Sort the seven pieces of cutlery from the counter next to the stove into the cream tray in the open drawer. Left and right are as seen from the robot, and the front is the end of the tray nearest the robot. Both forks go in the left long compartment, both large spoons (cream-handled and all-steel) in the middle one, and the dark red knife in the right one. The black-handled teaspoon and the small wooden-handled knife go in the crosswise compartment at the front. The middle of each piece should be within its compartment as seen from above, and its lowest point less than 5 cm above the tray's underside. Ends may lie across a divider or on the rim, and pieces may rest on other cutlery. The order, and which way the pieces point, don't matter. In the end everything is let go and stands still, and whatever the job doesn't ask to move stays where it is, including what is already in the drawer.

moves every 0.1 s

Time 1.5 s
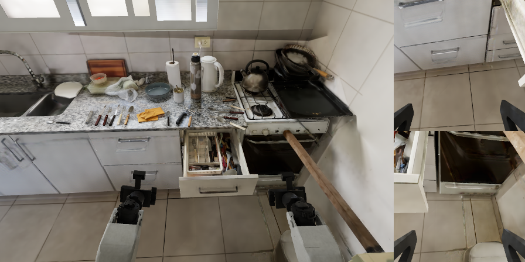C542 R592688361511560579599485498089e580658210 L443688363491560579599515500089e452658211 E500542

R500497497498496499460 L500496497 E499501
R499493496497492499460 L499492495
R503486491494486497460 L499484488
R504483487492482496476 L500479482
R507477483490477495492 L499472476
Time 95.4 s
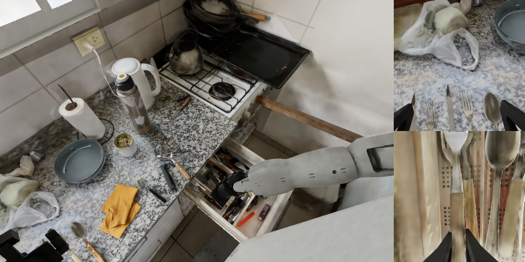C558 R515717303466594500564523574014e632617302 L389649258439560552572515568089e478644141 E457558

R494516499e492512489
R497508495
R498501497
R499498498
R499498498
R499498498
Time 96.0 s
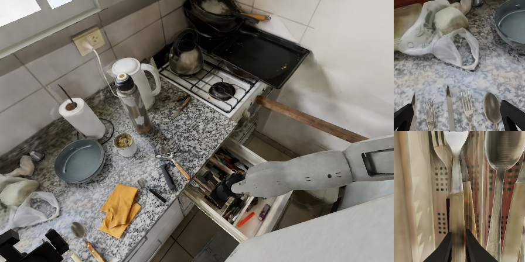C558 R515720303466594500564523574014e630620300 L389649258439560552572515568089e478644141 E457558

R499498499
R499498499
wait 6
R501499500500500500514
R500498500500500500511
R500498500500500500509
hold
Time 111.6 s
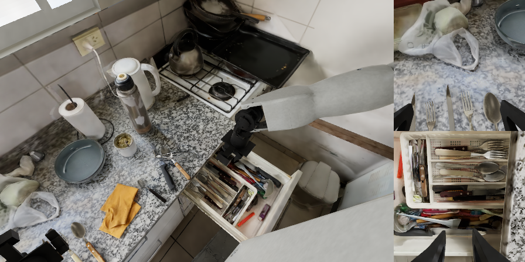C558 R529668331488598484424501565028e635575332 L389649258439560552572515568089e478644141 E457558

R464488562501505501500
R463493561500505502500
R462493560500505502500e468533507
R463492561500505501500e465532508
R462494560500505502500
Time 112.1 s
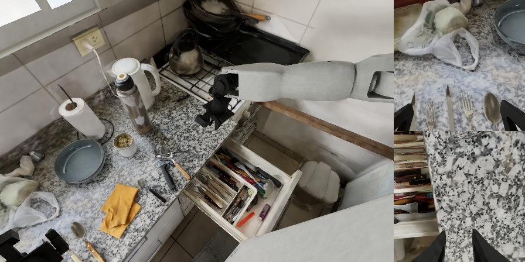C558 R513665362486598486430500571028e621588337 L389649258439560552572515568089e478644141 E457558

R464496557500505501500
R463493560500505501500
R461490562500505501500
R460490563501505502500
R459489562501505502500
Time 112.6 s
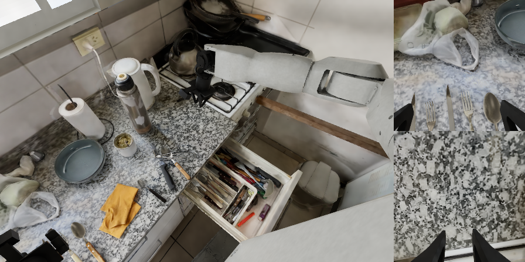C558 R498664392485598487437501577028e598596343 L389649258439560552572515568089e478644141 E457558

R461490560500505501500
R462491557500505501500
R462490554500504502500
R470501542
R477512531
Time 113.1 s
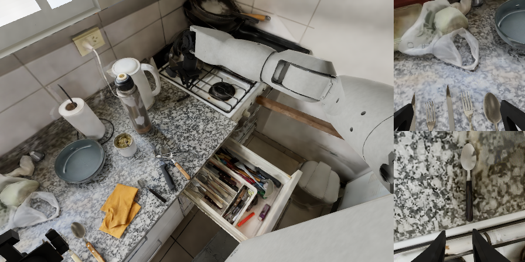C558 R485663418482598488442500581028e570597347 L389649258439560552572515568089e478644141 E457558

R485517515500498500500
R492519505
R494509500
R497501501
R499496502
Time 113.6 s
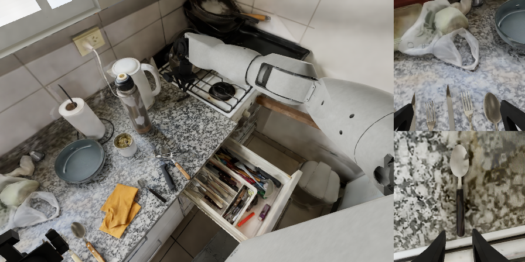C558 R481671418484598486440502580028e560598346 L389649258439560552572515568089e478644141 E457558

R500495502
R500495502
R500496502
R499497502
R499497501
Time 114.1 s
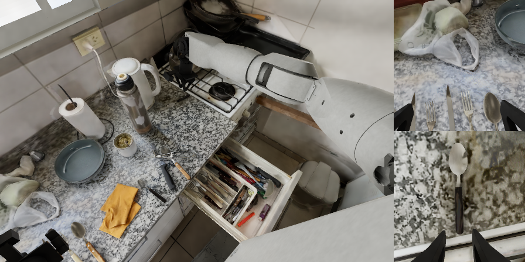C558 R481671419484598486440501580028e560598346 L389649258439560552572515568089e478644141 E457558

R499497500
hold
hold
R498509498500499500500
R496517496
R495527494500498500500
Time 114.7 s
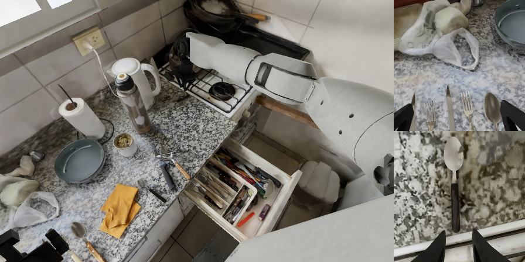C558 R482673421483598488440499580028e559599346 L389649258439560552572515568089e478644141 E457558

R490531490
R490533488
R493530490
R497522494
R498516496
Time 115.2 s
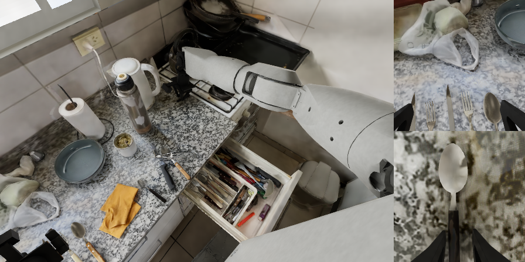C558 R477686417483598487438499579028e551602343 L389649258439560552572515568089e478644141 E457558

R499510497
R500506498
R502506499500500499472
R504505500501500499472
R502505502502500500484
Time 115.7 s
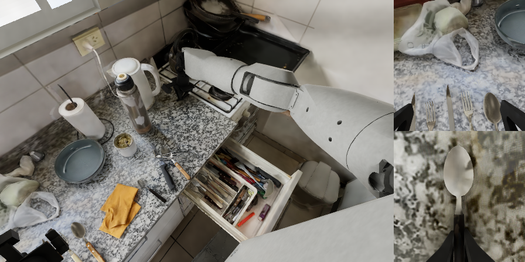C558 R477686418483598486438500578010e549602342 L389649258439560552572515568089e478644141 E457558

R502505501501500500490
R503505498500500499490
R503505499500500499490
R503505499
R503505499
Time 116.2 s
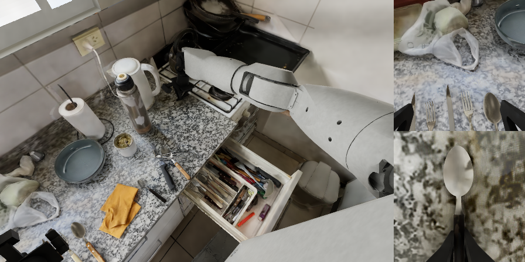C558 R477686418482597486438500578010e549602342 L389649258439560552572515568089e478644141 E457558

R503505499
R503505499
R503505498
R503505498
R503505499
R503505499
R503505499
R503498499
R503490499
R504483497
R504478498
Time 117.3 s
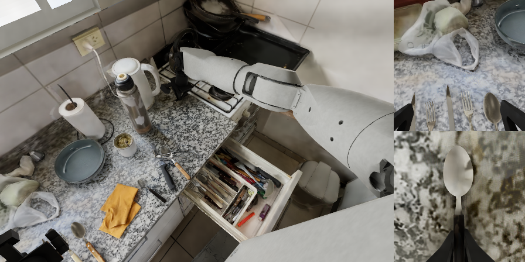C558 R476684416483598487437500577010e554602343 L389649258439560552572515568089e478644141 E457558

R513472495
R518469489501501500490
R530479476501499499490
R529493479
R536502471499497499490
